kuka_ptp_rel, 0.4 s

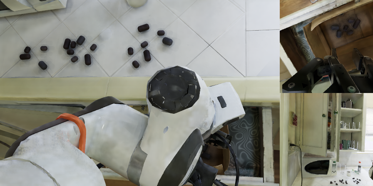R joints -13 11 -27 -147 12 158 -3, 330 -307 -43, -1 -2 -100, 75 66 -2, 34. Camera 174 -311 711, 38 11 -92, -35 -90 -26

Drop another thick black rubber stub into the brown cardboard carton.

PTP_REL {A1 1.06, A2 -2.48, A3 2.30, A4 12.57, A5 -3.50, A6 -14.41, A7 -26.57}
GRIP(33.1)
